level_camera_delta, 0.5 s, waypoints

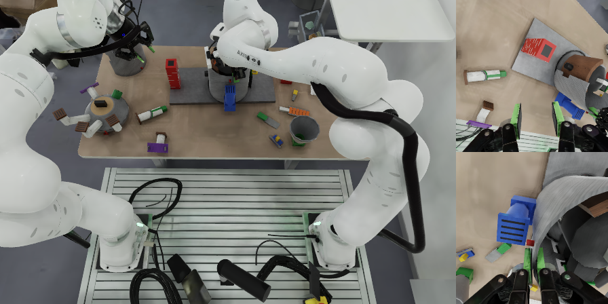R 45 831 701, 1 100 0, -29 0 96, 5. L -263 708 696, 29 93 22, 78 -37 51, 40. Camera 1009, 2 91 43, 100 -2 0

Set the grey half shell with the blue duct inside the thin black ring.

R499500513500500500495 L500500500500500500499
